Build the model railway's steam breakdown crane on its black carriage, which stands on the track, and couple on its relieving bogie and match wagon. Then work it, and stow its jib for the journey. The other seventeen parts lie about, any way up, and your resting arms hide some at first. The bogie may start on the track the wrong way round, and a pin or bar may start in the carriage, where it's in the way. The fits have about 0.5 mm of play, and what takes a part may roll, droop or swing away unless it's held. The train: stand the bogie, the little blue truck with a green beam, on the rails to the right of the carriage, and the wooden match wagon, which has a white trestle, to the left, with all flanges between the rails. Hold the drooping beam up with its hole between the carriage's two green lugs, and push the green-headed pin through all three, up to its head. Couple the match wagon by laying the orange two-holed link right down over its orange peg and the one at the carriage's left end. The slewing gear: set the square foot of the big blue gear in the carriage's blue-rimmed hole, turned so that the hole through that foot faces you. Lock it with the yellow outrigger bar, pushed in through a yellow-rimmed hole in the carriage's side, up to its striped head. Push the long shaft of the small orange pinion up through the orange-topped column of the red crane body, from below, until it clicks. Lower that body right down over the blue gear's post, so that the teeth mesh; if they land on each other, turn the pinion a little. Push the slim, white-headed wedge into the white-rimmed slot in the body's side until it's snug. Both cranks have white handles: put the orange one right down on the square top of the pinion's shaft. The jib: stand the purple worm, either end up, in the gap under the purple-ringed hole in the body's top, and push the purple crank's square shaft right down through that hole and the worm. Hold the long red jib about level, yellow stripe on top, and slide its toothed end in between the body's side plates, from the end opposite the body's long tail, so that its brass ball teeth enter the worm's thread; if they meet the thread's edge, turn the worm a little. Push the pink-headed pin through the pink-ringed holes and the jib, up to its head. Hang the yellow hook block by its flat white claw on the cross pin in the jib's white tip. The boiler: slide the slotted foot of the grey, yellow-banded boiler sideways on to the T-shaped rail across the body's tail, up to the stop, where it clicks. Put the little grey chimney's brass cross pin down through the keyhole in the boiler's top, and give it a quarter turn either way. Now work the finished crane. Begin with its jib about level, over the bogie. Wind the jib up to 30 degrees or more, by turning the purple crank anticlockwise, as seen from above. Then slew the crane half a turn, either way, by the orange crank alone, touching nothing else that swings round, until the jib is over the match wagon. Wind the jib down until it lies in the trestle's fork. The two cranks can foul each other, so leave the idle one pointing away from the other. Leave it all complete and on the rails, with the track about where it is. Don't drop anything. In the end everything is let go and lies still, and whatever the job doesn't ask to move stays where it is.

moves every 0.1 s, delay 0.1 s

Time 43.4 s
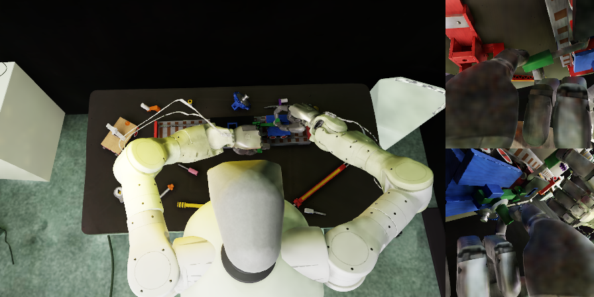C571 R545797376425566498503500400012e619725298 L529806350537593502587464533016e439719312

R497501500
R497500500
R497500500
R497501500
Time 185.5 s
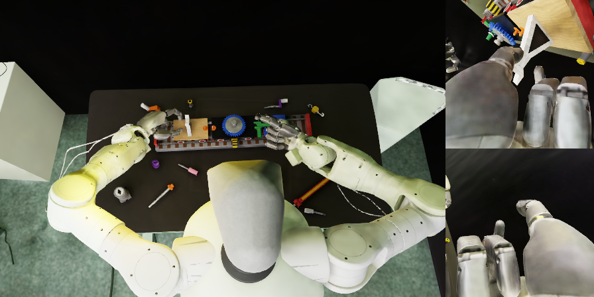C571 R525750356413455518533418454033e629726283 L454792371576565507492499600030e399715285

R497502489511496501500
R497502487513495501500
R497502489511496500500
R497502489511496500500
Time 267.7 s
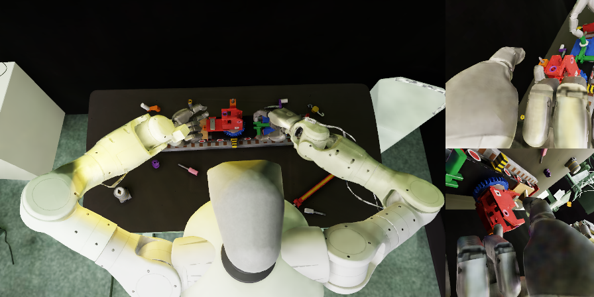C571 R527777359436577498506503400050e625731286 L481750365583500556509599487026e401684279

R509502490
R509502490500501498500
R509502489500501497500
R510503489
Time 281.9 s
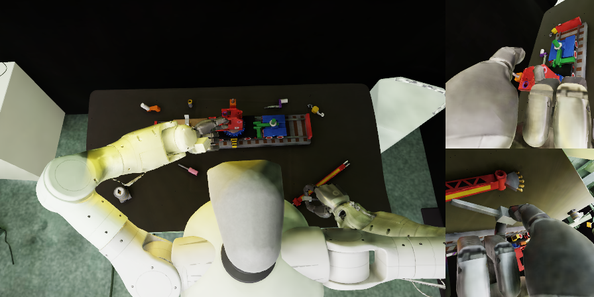C571 R568801304451587507492503400011e638700254 L498759357592508539493600495027e411683290

R494490509 L509506496501503502500
R494491509500498501500 L509506496501503502500
R495491509501497501500 L509505497501503502500
R495492510 L506503498
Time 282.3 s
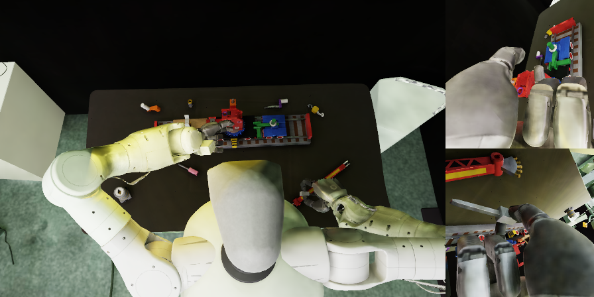C571 R565797308450587505496504400011e638700253 L502762356593510534491599497027e413683293

R494492510500498501500 L502501500
R493492510500497501500
R493492510
R493492510500498501500
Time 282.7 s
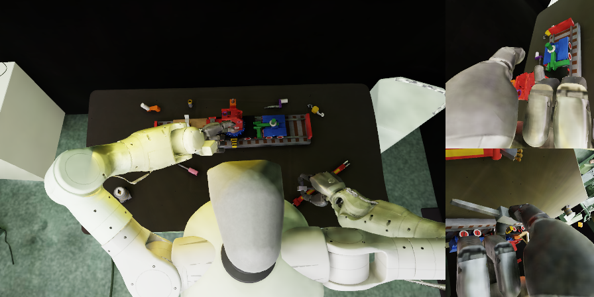C571 R563794312449586504499504400011e638701254 L503762356593510534490599497027e414683293

R494492511500497501500
R494492511501497501500
R494493510501498501500
R493493509500498500500
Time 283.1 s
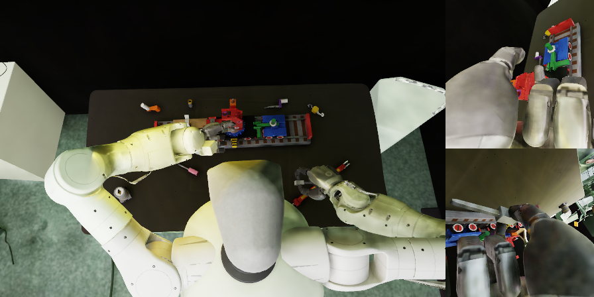C571 R560791316448585503502504400011e638702254 L503762356593510534490599497027e414683293

R492492509
R492491509500498500500
R493492509
R493492510500498500500
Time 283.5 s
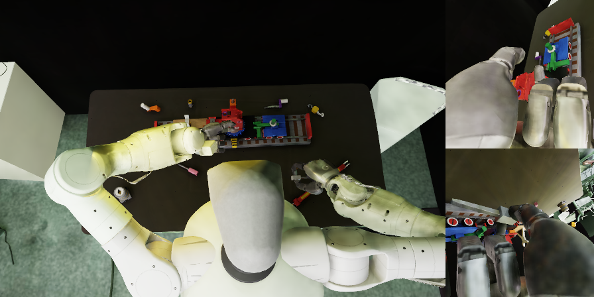C571 R557788320448586501505504400011e638704256 L503762356593510534490599497027e414683293

R493492510500497500500
R492492509
R492492509501498500500
R492492509
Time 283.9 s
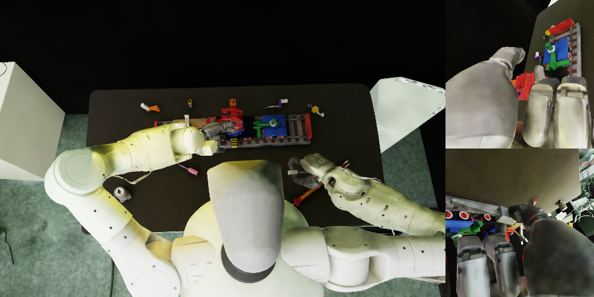C571 R553784323448586500508504400011e638706257 L503762356593510534490599497027e414683293

R492491508500499499500
R492491508500499499500
R492491508501498500500
R492492508
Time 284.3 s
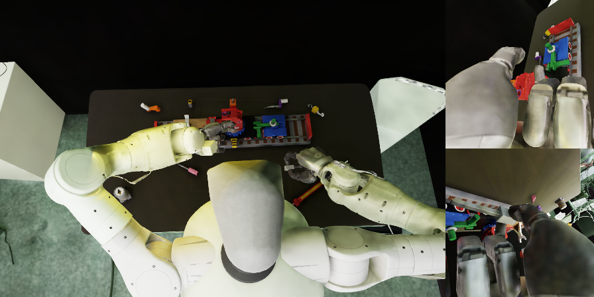C571 R550781327449586499510505401011e638708260 L503762356593510534490599497027e414683293

R491492508500499499500
R491492509500499499500
R492491508501498499500
R492492508
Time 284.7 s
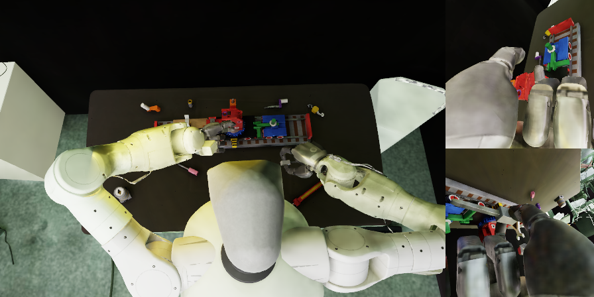C571 R547777330450587499512505401011e637711263 L503762356593510534490599497027e414683293

R491493509501498500500
R491493509
R491492509500498500500
R492492509
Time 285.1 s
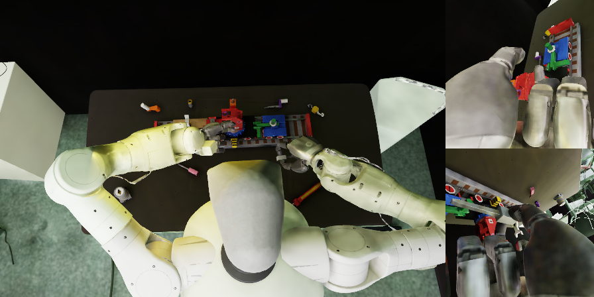C571 R543774334450587498514506401011e637714266 L503762356593510534490599497027e414683293

R491493509501498500500
R491493509501497500500
R492493509
R491493509500498499500
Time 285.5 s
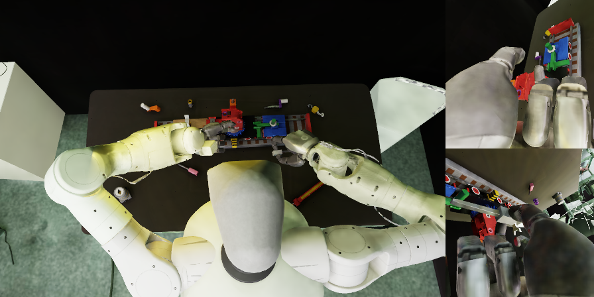C571 R539772337450587497517507402011e635717270 L503762356593510534490599497027e414683293

R491493509500498499500
R491493509501497500500
R491494509
R490494509500498500500
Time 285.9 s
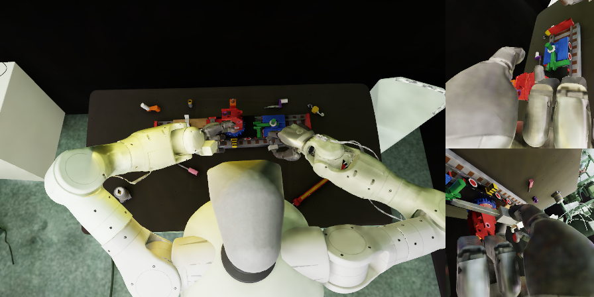C571 R535769341451587496521507402011e633720275 L503762356593510534490599497027e414683293

R491494509500497500500
R491494510500497500500
R491494509500497499500
R490494508501497499500
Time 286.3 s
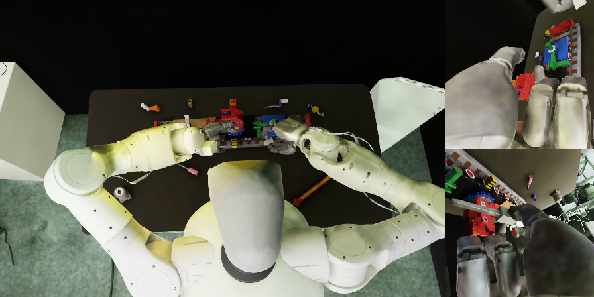C571 R531767345452588494524507403011e631722280 L503762356593510534490599497027e414683293

R489494509501497500500
R489495509500497500500
R489495508500497499500e493499515
R489495508500496499500e493498515
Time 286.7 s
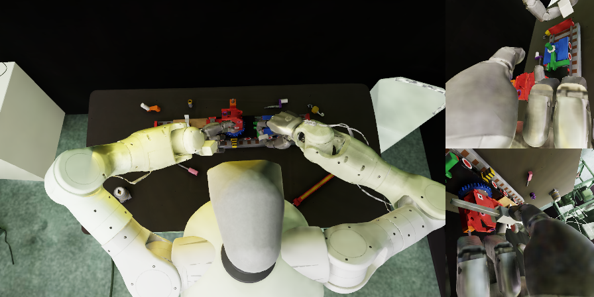C571 R527765348453588492529507404011e628724285 L503762356593510534490599497027e414683293

R490495509501496500500
R490495508501497500500
R491496507500498499500
R494497505
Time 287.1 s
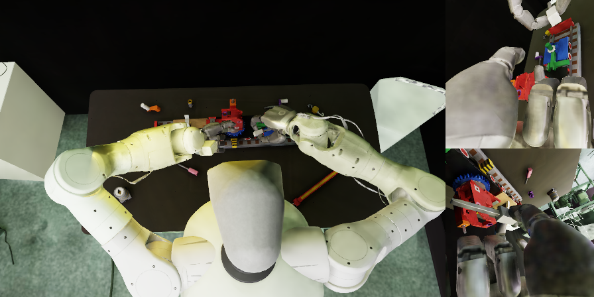C571 R523763351454588491533507406011e625724290 L503762356593510534490599497027e414683293

R494498504500497499500
R493500504501496499500
R492500503501497499500
R492500502500497499500
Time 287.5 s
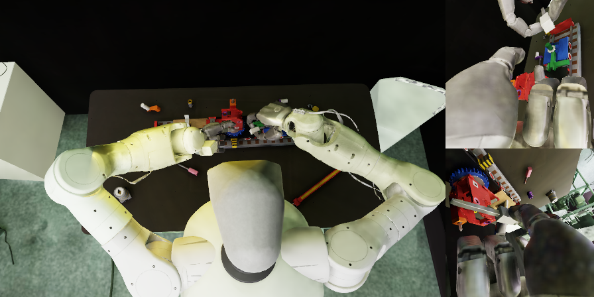C571 R520762353456589490537507407011e622725294 L503762356593510534490599497027e414683293

R493500503
R494500502500498500500
R495500502500498499500
R496500502500498499500
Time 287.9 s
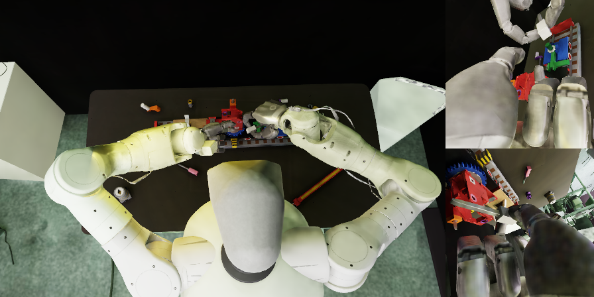C571 R517763354457589488540507408011e620726296 L503762356593510534490599497027e414683293

R496500502501498500500
R496500501500498500500
R496500501
R497500501500498499500
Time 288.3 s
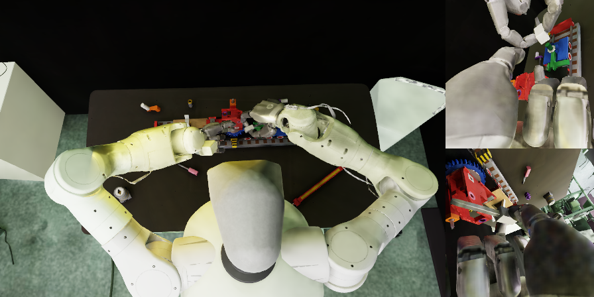C571 R516763354457589487542507409011e618726298 L503762356593510534490599497027e414683293

R497500501
R496500502
R497500502500499499500
R497500501501498499500
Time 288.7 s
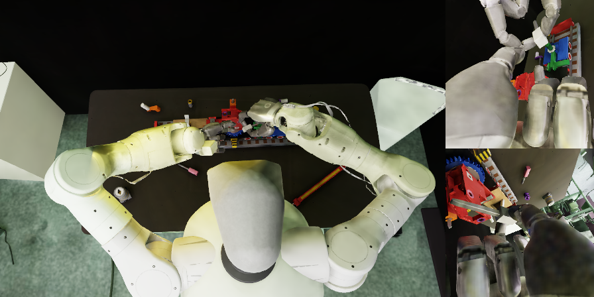C571 R514763355459590487543507410011e617726299 L503762356593510534490599497027e414683293

R497500501
R496500501500499500500
R496499502
R497500501500498500500
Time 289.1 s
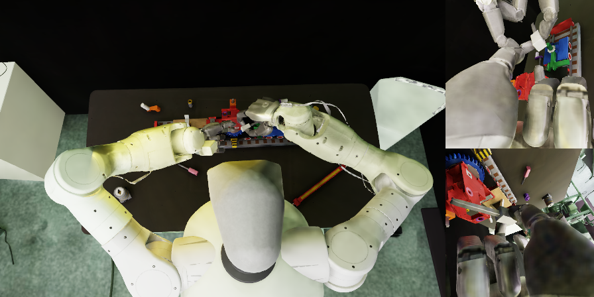C571 R513763355459590486545507411011e616726300 L503762356593510534490599497027e414683293

hold
hold
hold
hold
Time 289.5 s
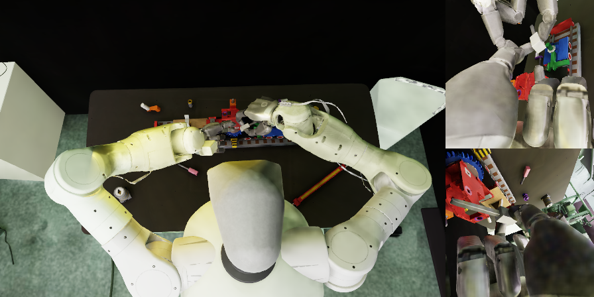C571 R513763355459590486546507412011e616726301 L503762356593510534490599497027e414683294

L501500500
L503501499
L504501500501501500500
L504500500
L504500500
L502500500
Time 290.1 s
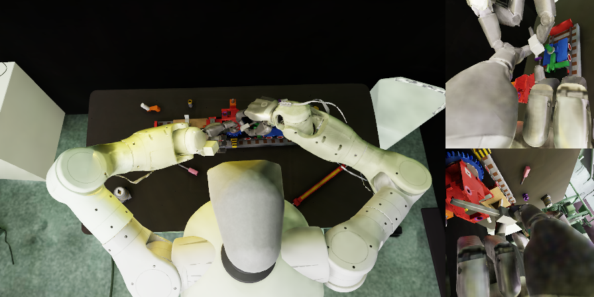C571 R513763355459590486546507412011e615726301 L505762356594510533490599498027e415683294

L502500500501500500500
L503500500
L504501500
L504501500501501500500
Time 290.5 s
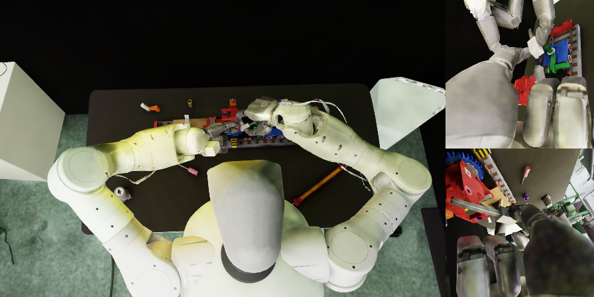C571 R513763355459590486546507412011e615726301 L506762356594510533490599499027e416683295

L504500500
L502500500
L502500500
L503500500
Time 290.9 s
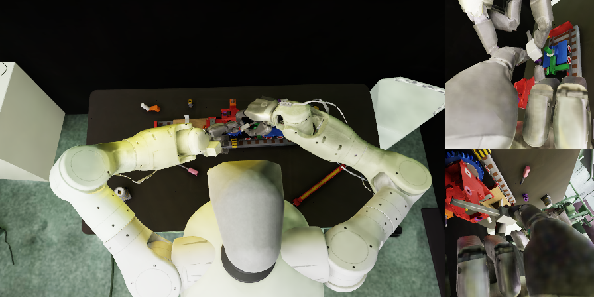C571 R513763355459590486546507412011e615726301 L507763355594510532490599500027e416683296

L504500500
L504501500
L504501500
L502500500
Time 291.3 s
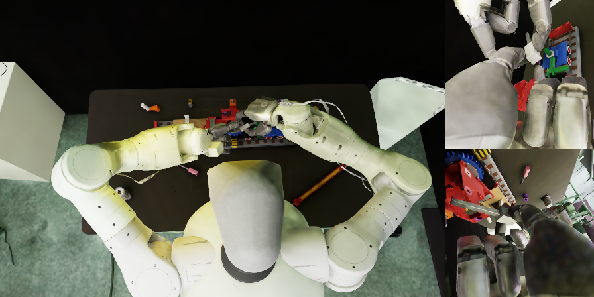C571 R513763355459590486546507412011e615726301 L508763355594510532490599500027e417684297

L502500500
L503500500
L504500500
L504500500
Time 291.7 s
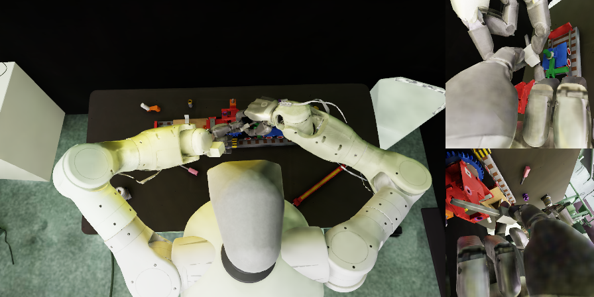C571 R513763355459590486546507412011e615726301 L509763355594510532490599500027e418684297

L503501500
L503501500
L503500500
L504500500
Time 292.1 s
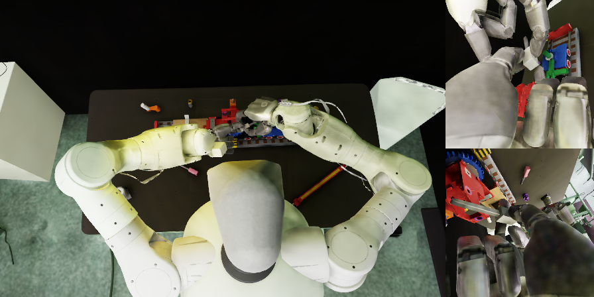C571 R513763355459590486546507412011e615726301 L511763355594510532490599500027e419684298

L504500501
L502500501
hold
hold
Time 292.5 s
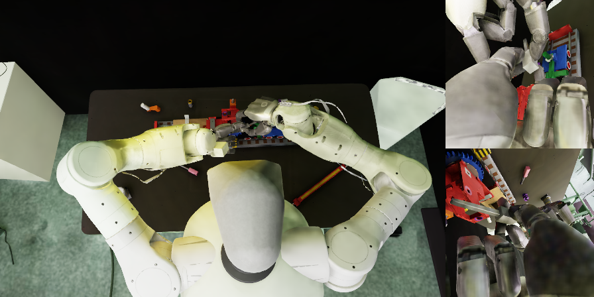C571 R513763355459590486546507412011e615726301 L512763355594510532490599500027e419684298

hold
L500500500500500499478
L500500500500500499478
L500500500501500500494
L500500500501500500494
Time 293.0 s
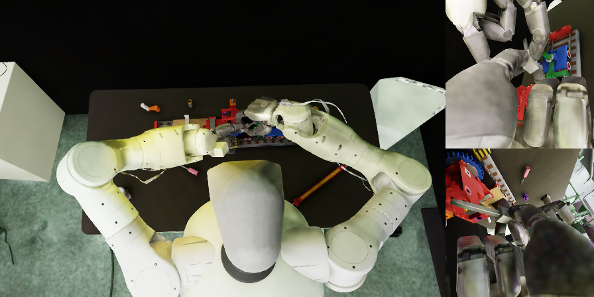C571 R513763355459590486546507412011e615726301 L512763355594509532490600500014e419684298

L500500500500500500494
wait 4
R500500500500500500504
hold
hold
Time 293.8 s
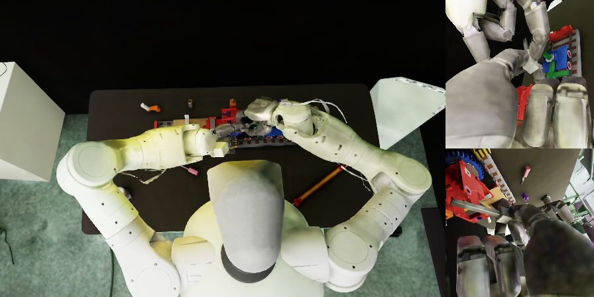C571 R513763355459590486546507412011e615726301 L512763355594509532490600500014e419684298

hold
hold
hold
R502499500500500500513
R503499501500500500513
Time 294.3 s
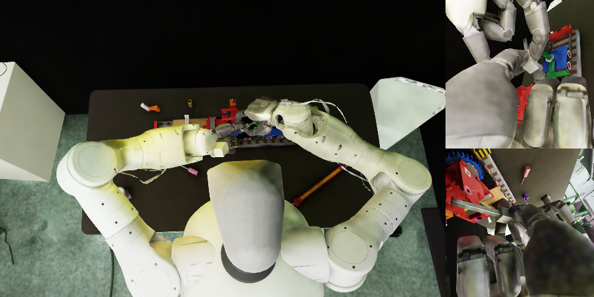C571 R513763355459590486546507412017e616726301 L512763355594509532490600500014e419684298

R502499500500500500511
R502499500500500500506
R504490501
R506481501
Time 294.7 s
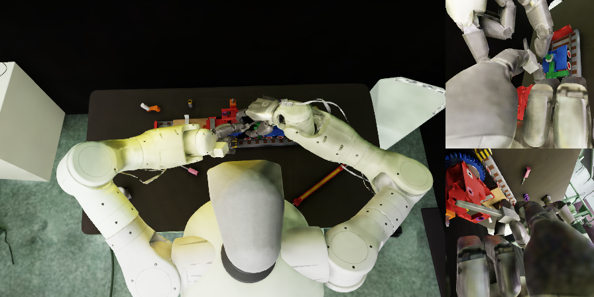C571 R514761356460590486546507411027e616725300 L512763355594509532490600500014e419684298

R506477502
R506477502
R504487501
R501496500
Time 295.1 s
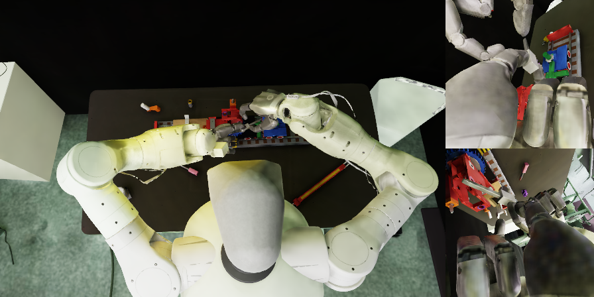C571 R516753357459590486546507411027e617723300 L512763355594509532490600500014e419684298

hold
hold
R501495503500501501500 L499499498500499498490
R503490505500501503500 L497498496499498497490
R504488507499502503500 L497498495499498496490
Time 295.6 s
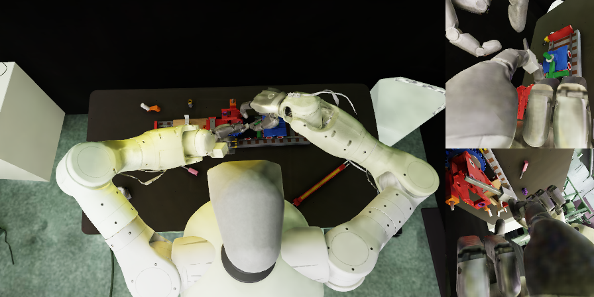C571 R517751358458590486545508411027e618722300 L511763355594507534492600499014e418685298

R503488507499502503500 L497498495500498496490
R503488507499502503500 L497498495499498496490
R503488507499502503500 L497497495499498496490
R503488507499502503500 L497498495499498496490
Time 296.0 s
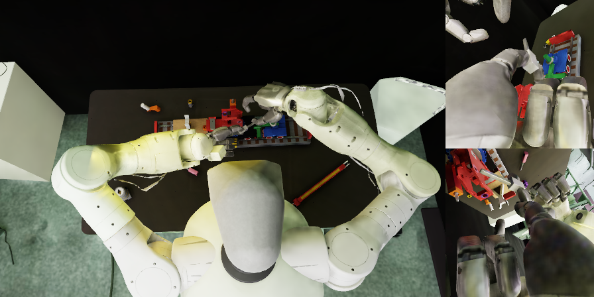C571 R518746361453587486542508410027e618721300 L510762353593502537498600499014e415686296

R502491505 L498499497499499497490
R504493505500502503500 L499500496500499496490
R505492507499504505500 L498502494500498494490
R506491509498505505500 L498503493499497493490
